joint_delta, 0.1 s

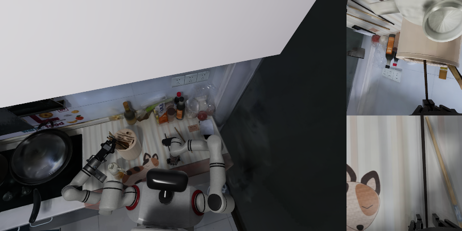R joints 94 89 -157 -87 -85 -68 248, 264 -21 13, 0 3 -100, 33 -94 -3, 26. L joints 5 -117 4 113 72 108 36, 287 324 283, 89 -45 -6, 43 88 -19, 4. Camera -86 -19 1251, 51 2 -86, 8 -100 2

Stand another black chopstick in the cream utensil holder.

R502502500498496498507494 L500504502495499501501522
